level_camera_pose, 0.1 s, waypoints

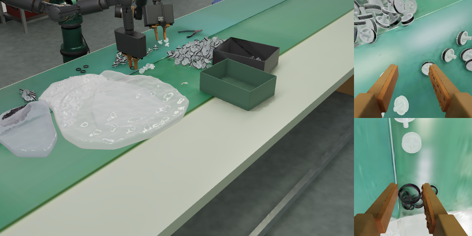R -182 782 1674, 4 100 4, 76 0 -65, 23. L -76 770 1964, 11 88 -47, -92 -9 -39, 31. Camera 826, 0 53 85, 100 0 0
R454695669504600504576500435023 L481693741511588453408491461031

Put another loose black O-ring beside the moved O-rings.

R446689673503600504587500450020 L473693714507589455407489464030
